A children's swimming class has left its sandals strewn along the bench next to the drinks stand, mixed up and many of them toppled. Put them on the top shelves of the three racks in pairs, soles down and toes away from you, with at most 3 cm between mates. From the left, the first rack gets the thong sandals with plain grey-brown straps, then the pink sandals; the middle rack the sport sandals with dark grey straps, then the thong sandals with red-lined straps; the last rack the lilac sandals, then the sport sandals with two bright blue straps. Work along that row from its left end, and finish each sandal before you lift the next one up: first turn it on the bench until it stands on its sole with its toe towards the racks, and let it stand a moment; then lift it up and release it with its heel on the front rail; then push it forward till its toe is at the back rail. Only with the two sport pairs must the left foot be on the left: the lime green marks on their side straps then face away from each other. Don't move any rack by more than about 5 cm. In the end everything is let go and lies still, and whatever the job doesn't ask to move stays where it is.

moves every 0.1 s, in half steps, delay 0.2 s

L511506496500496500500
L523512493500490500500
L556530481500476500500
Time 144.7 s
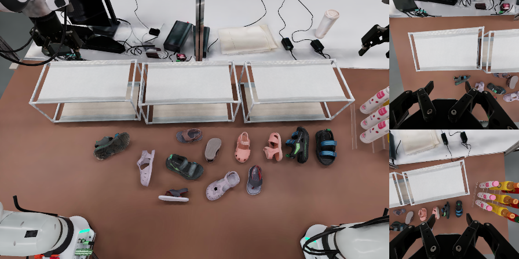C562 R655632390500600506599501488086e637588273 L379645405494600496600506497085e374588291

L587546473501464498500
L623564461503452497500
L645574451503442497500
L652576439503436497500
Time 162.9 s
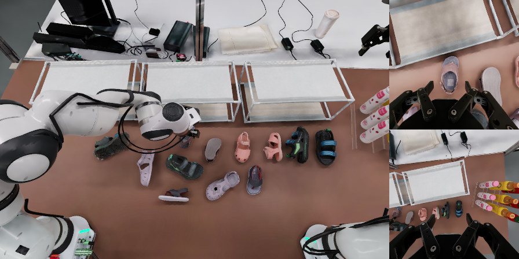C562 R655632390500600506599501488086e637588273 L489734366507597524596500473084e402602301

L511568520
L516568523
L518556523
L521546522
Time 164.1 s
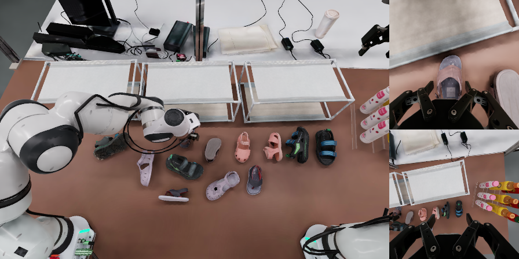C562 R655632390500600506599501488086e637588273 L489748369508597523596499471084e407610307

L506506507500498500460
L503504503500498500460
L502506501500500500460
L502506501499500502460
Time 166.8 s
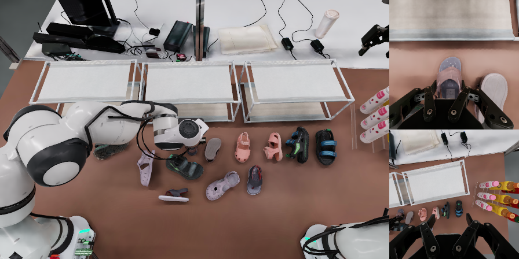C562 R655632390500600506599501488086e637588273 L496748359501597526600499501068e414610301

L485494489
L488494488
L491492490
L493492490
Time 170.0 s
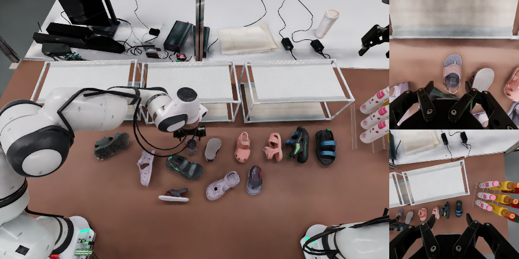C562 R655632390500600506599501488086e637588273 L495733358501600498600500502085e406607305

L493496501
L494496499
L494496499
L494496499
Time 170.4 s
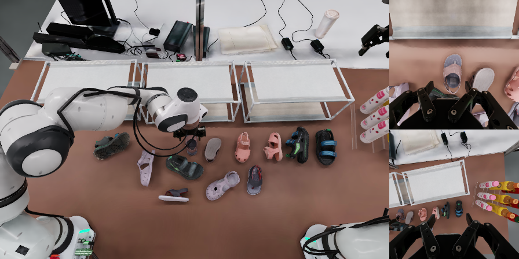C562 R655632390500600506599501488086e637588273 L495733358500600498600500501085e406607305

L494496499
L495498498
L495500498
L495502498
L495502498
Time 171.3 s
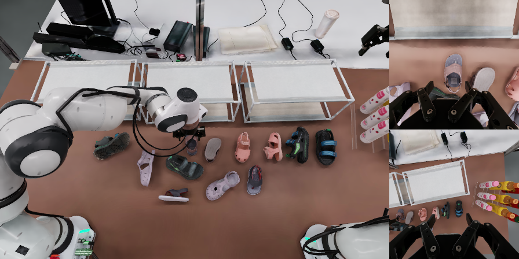C562 R655632390500600506599501488086e637588273 L494733358499600499600501501085e406607304

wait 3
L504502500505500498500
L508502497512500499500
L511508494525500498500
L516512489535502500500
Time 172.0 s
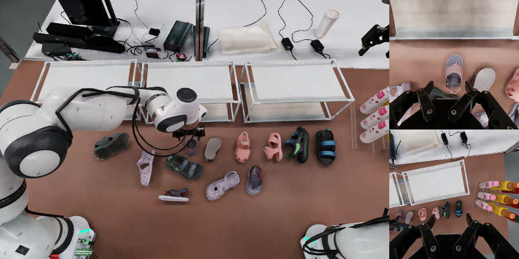C562 R655632390500600506599501488086e637588273 L494733358500600501600500502085e406606303

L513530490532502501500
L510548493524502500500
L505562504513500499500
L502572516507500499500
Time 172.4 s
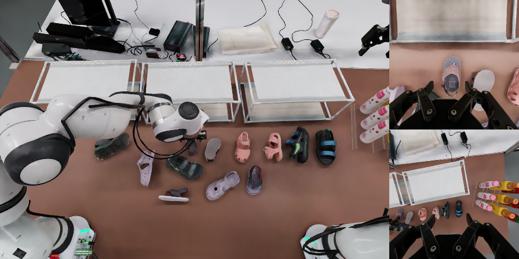C562 R655632390500600506599501488086e637588273 L496737357500599517600500501085e409605300

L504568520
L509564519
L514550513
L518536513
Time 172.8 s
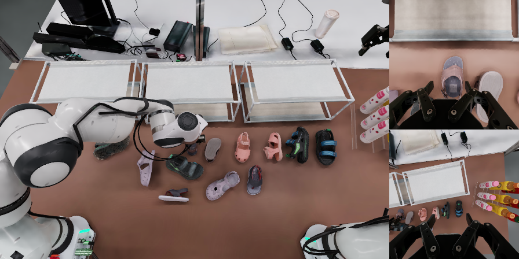C562 R655632390500600506599501488086e637588273 L494744358500598520600500502085e411607300

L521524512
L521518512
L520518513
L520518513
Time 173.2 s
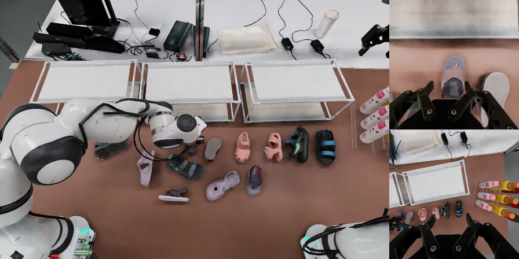C562 R655632390500600506599501488086e637588273 L494747358500598520600499502085e412609302

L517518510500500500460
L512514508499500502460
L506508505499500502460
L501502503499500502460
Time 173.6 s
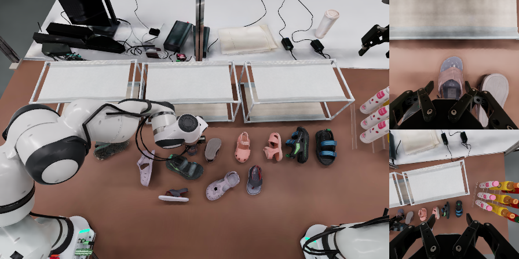C562 R655632390500600506599501488086e637588273 L496749359501598520600499501067e413611302

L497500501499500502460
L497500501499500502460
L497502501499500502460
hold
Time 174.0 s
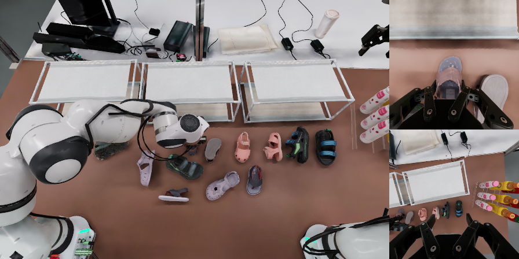C562 R655632390500600506599501488086e637588273 L497749359500598520600500501063e414612303

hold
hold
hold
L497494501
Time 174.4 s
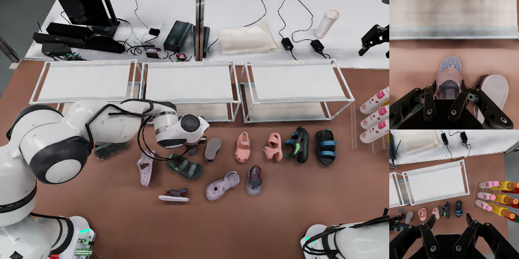C562 R655632390500600506599501488086e637588273 L497749360500598520600500501063e414612303

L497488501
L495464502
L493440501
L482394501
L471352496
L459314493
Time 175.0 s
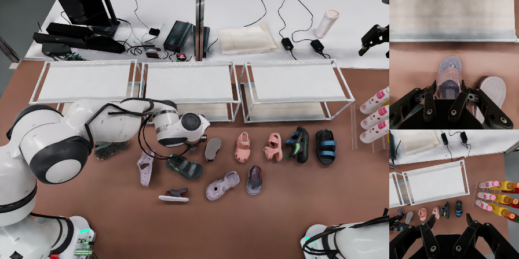C562 R655632390500600506599501488086e637588273 L497745362499598521600500502063e413610302

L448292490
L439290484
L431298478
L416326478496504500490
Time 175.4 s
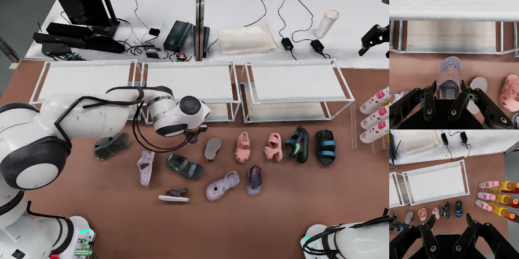C562 R655632390500600506599501488086e637588273 L496719366500598522600500503062e405600295

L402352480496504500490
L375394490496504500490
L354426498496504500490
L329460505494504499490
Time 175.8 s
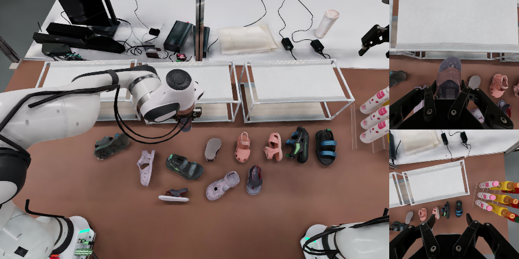C562 R655632390500600506599501488086e637588273 L486694368500598522600499503062e396591286

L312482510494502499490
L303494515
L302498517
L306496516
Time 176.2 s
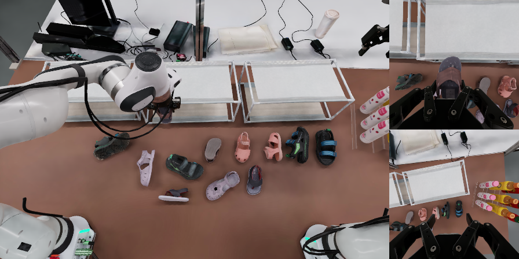C562 R655632390500600506599501488086e637588273 L462689375499598518600501503062e387585278

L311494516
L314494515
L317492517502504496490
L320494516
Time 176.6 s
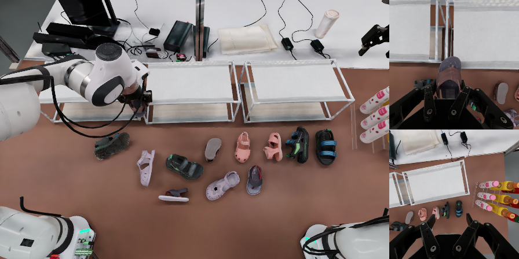C562 R655632390500600506599501488086e637588273 L433690383498598518600502503062e381583273

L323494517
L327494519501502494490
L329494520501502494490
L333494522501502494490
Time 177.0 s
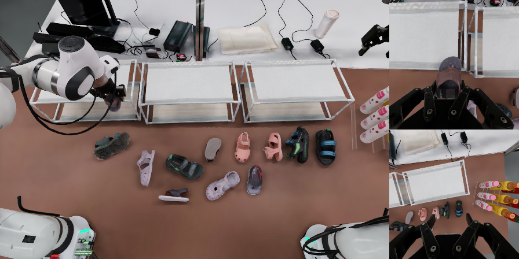C562 R655632390500600506599501488086e637588273 L405690390497599517600502503062e376582271

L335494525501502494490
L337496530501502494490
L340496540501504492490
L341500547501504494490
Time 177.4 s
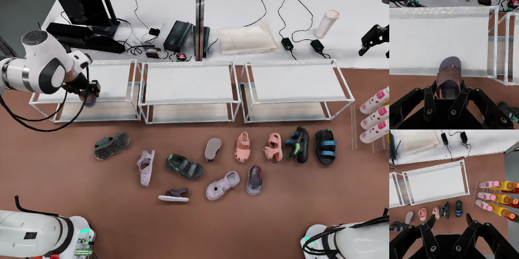C562 R655632390500600506599501488086e637588273 L377690395497599516600503504062e372582273

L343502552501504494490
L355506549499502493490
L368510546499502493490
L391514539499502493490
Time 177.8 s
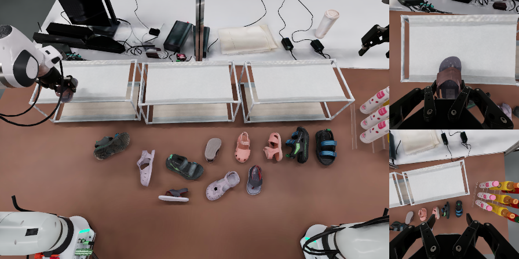C562 R655632390500600506599501488086e637588273 L350690402497599517600502503062e368584279

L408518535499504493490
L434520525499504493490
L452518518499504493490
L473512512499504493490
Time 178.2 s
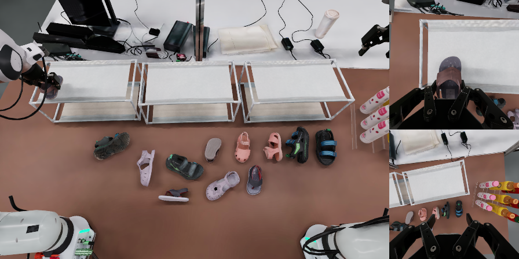C562 R655632390500600506599501488086e637588273 L333693407497599516600503504062e365587287

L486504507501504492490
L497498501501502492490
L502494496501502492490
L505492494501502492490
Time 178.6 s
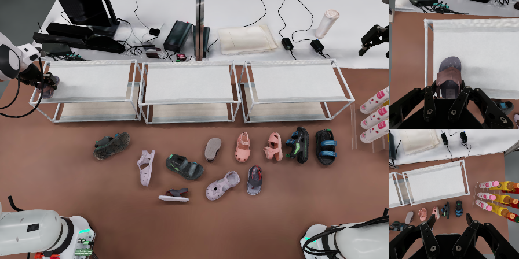C562 R655632390500600506599501488086e637588273 L328696410497599515600503503062e363589292

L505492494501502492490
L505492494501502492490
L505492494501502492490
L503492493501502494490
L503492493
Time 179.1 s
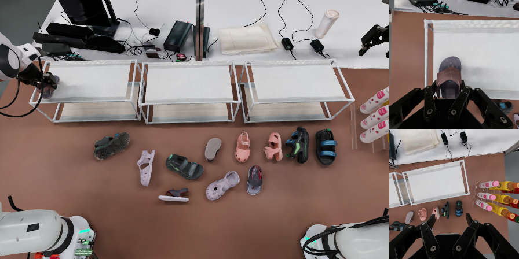C562 R655632390500600506599501488086e637588273 L328696410498599515600501503062e363589292

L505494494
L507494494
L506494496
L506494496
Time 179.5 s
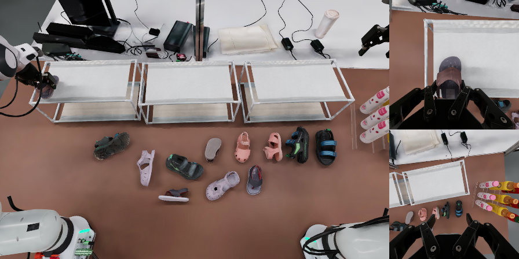C562 R655632390500600506599501488086e637588273 L328695410500599515600500503062e363589292

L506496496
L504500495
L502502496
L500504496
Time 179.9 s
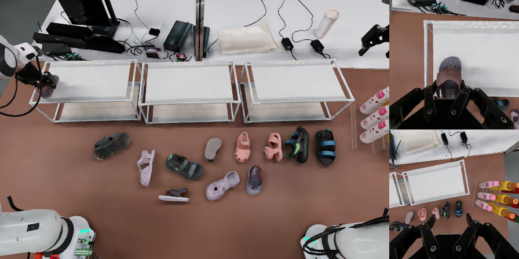C562 R655632390500600506599501488086e637588273 L329694410500599516600499502062e363589291

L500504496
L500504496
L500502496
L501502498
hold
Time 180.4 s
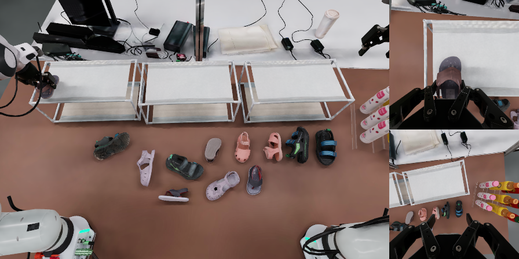C562 R655632390500600506599501488086e637588273 L329695409500599515600499502062e363589291

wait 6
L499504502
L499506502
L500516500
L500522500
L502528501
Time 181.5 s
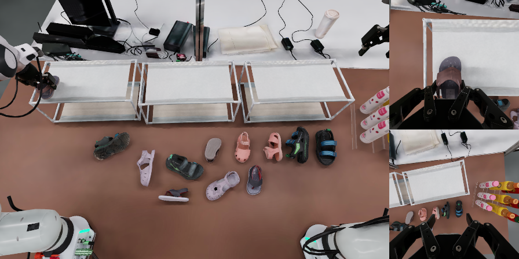C562 R655632390500600506599501488086e637588273 L329695409500599515600499502062e363589291

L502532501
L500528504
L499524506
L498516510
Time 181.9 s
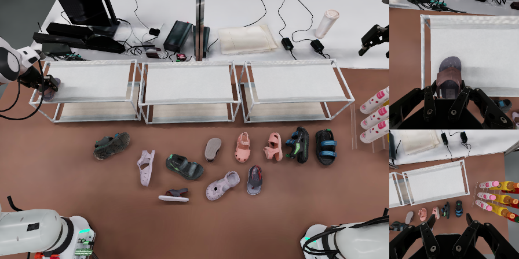C562 R655632390500600506599501488086e637588273 L329698407500599515600499502062e363589291

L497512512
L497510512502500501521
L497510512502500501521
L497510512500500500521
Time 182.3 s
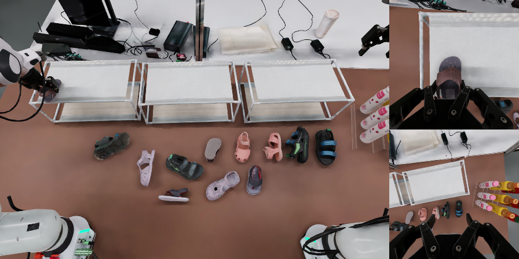C562 R655632390500600506599501488086e637588273 L330699407500599516600499502062e363589291

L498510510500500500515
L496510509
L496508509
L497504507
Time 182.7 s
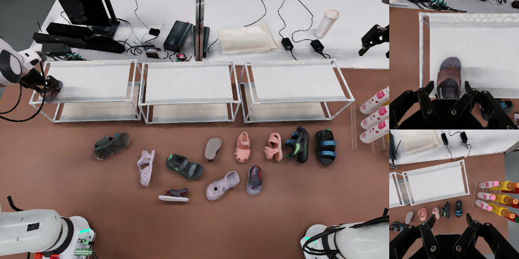C562 R655632390500600506599501488086e637588273 L329700408500599516600500502083e363589291

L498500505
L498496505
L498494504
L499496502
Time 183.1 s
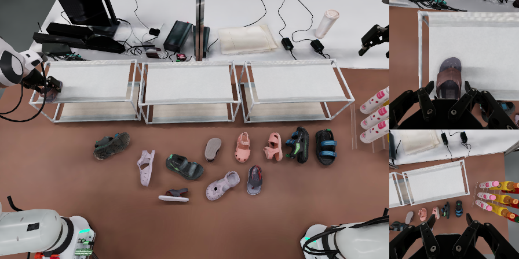C562 R655632390500600506599501488086e637588273 L329701408500599516600500503083e363589292

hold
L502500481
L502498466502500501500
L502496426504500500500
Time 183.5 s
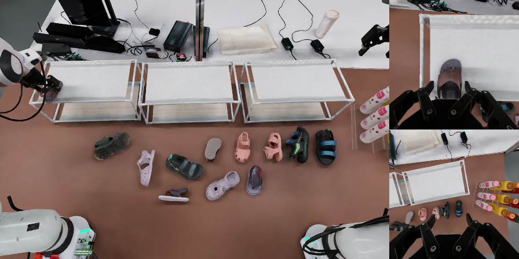C562 R655632390500600506599501488086e637588273 L329701409500599517600500503083e363589291

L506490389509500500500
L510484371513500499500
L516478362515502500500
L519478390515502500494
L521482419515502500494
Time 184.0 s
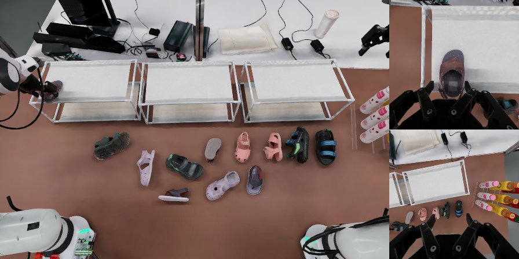C562 R655632390500600506599501488086e637588273 L328701398499598520600500503083e363586284

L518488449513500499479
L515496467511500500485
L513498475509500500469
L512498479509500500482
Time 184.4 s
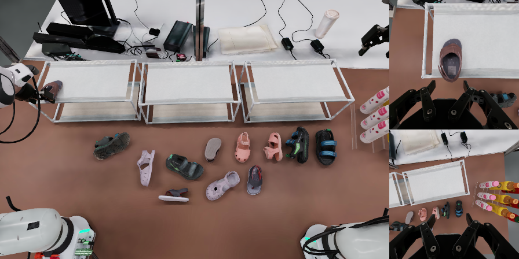C562 R655632390500600506599501488086e637588273 L329699391500597526600500502063e365583274

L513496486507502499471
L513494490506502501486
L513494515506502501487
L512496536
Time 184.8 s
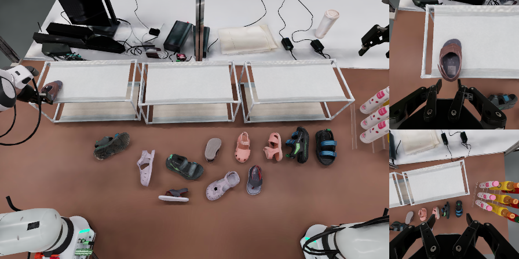C562 R655632390500600506599501488086e637588273 L329699391500596528600500502033e365583274

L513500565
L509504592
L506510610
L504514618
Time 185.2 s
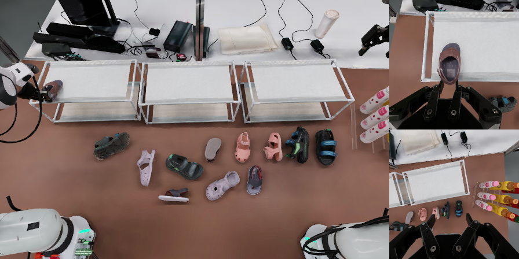C562 R655632390500600506599501488086e637588273 L330698397500595531600500502031e364584277

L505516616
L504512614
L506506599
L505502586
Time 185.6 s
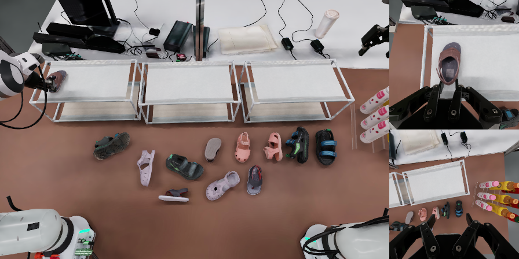C562 R655632390500600506599501488086e637588273 L329699414499595532600501500031e363588289

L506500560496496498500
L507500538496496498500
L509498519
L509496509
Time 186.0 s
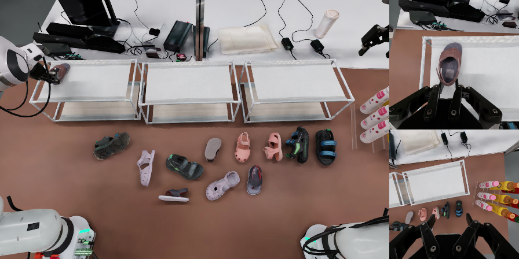C562 R655632390500600506599501488086e637588273 L329700424500595531600500500031e362593298

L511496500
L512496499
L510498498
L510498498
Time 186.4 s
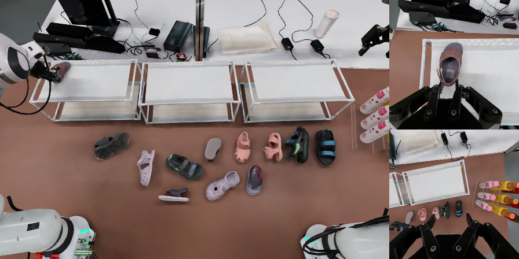C562 R655632390500600506599501488086e637588273 L329700426500595531600500500031e362594299

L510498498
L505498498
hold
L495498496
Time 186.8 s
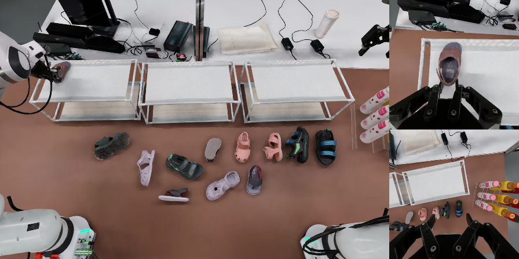C562 R655632390500600506599501488086e637588273 L331700426500595530600499501031e362594300

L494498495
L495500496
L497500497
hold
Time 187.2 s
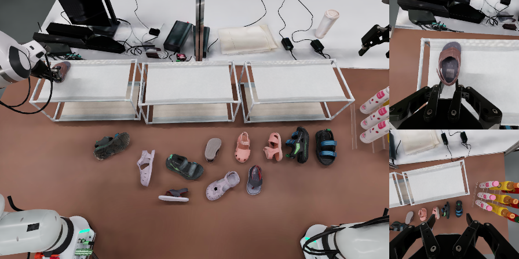C562 R655632390500600506599501488086e637588273 L330700426500595530600499502031e363594300

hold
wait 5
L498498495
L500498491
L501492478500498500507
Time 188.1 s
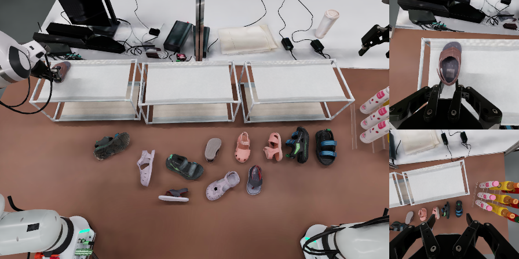C562 R655632390500600506599501488086e637588273 L330700426500595530600500501031e363594299

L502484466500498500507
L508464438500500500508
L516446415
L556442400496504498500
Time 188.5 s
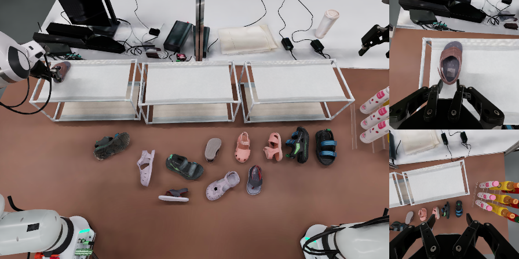C562 R655632390500600506599501488086e637588273 L329699424499595530600500502038e363592297

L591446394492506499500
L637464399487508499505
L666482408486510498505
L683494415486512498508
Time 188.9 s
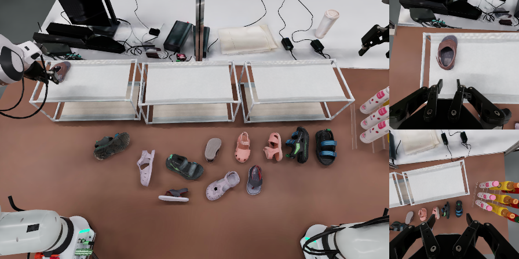C562 R655632390500600506599501488086e637588273 L338691412499597526600501500040e366587287

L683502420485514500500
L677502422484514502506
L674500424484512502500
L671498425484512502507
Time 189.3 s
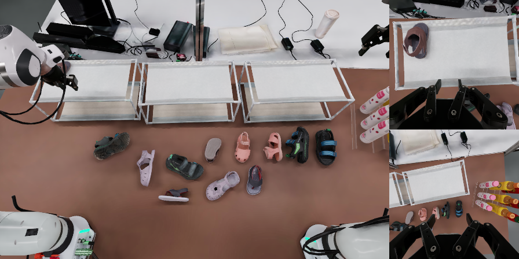C562 R655632390500600506599501488086e637588273 L366691402501599517600500493048e370584278

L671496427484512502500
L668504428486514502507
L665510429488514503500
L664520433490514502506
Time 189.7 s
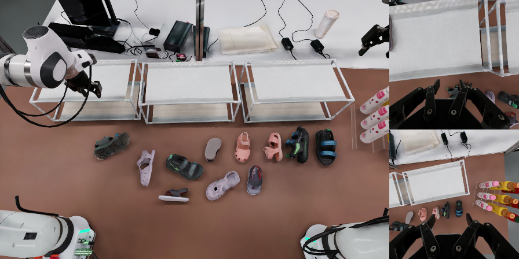C562 R655632390500600506599501488086e637588273 L393691391501600507599500487055e374583275

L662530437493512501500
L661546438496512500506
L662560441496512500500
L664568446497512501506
